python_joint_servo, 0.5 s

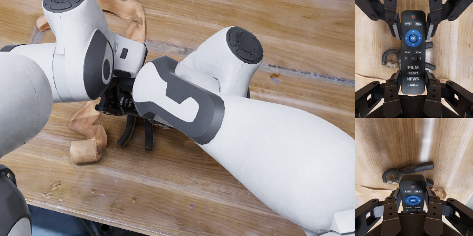R joints 17 26 15 -114 33 148 47, 541 127 124, 0 45 -89, -100 0 1, 39. L joints -9 13 7 -128 -18 140 57, 541 208 125, 0 -17 -99, -100 0 0, 39. Camera 117 -14 1043, 41 10 -91, 23 -97 0
right.servo_j([0.292, 0.461, 0.257, -1.984, 0.582, 2.590, 0.822])
right.gripper.move(0.039)
left.servo_j([-0.160, 0.230, 0.125, -2.239, -0.316, 2.447, 0.992])
left.gripper.move(0.039)

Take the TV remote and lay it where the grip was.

right.servo_j([0.251, 0.454, 0.251, -1.990, 0.591, 2.570, 0.772])
right.gripper.move(0.000)
left.servo_j([-0.146, 0.211, 0.134, -2.237, -0.307, 2.424, 1.005])
left.gripper.move(0.070)
